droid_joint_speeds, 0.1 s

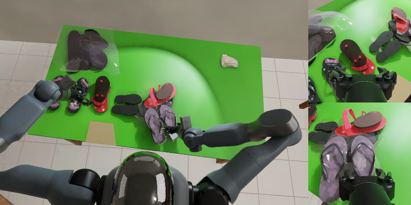R joints -138 -45 62 129 120 9 36, 354 -109 44, 39 29 -87, 34 -93 -16, 73. L joints -85 -12 131 -103 -67 40 29, 458 362 158, 31 -28 -91, -67 -74 0, 98. Camera 45 -17 1257, 34 1 -94, 7 -100 1

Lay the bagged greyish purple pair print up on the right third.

[0.52, 0.31, -0.05, 0.31, 0.18, -0.37, 0.02, 0.69, 0.00, 0.00, 0.00, 0.00, 0.00, 0.00, 0.00, 0.05]
